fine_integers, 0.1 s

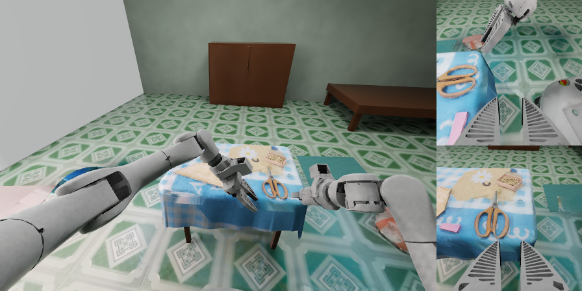R 542 -312 84, 64 -2 -77, -3 -100 0, 41. L 509 -121 75, -14 -62 -77, -98 22 0, 46. Base. Camera 41 22 649, 84 0 -54, 0 -100 0
54165,-31207,8383,29472,-397,10668,4140,50927,-12136,7498,15880,-19819,5747,4626,0,0,0

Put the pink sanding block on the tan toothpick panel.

54162,-31201,8377,29471,-400,10669,4188,50927,-12143,7505,15883,-19812,5750,4800,567,225,0
